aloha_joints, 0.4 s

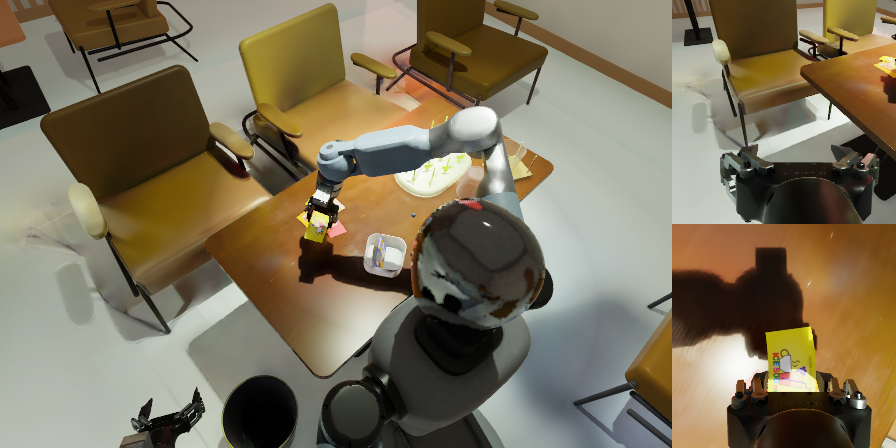R joints -127 -62 85 85 28 -10 -57, 557 -99 63, 14 11 -98, 80 57 18, 59. L joints 144 -50 -114 -122 -62 27 45, 292 458 169, 74 -30 -60, -37 -93 1, 94. Camera -105 327 1098, 49 -36 -79, -59 -81 1
[2.521, -0.879, -1.991, -2.123, -1.080, 0.465, 0.788, 0.91, -2.216, -1.076, 1.481, 1.478, 0.482, -0.171, -0.992, 0.57]

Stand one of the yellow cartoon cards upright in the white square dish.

[2.583, -0.876, -2.007, -2.127, -1.117, 0.428, 0.763, 0.75, -2.155, -0.796, 1.478, 1.748, 0.288, -0.017, -0.818, 0.51]
